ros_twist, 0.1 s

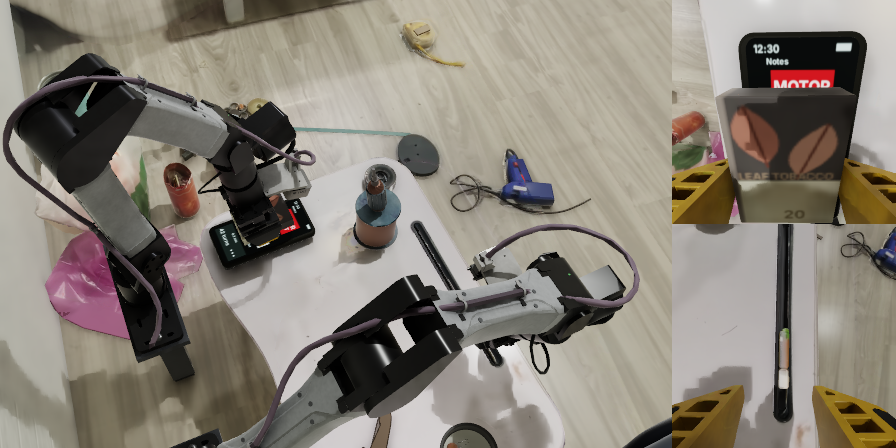R 463 -67 345, -3 50 -86, 100 4 -1, 46. L 206 248 310, 13 3 -99, 4 -100 -2, 63. Camera 73 -411 1346, 20 49 -85, 92 -38 0

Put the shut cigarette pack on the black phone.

right_twist: {linear: {x: 0.008, y: -0.001, z: -0.013}, angular: {x: 0.03, y: -0.06, z: 0.01}}
right_gripper: {position: 0.046}
left_twist: {linear: {x: 0.000, y: 0.000, z: 0.000}, angular: {x: 0.00, y: 0.00, z: 0.00}}
left_gripper: {position: 0.057}
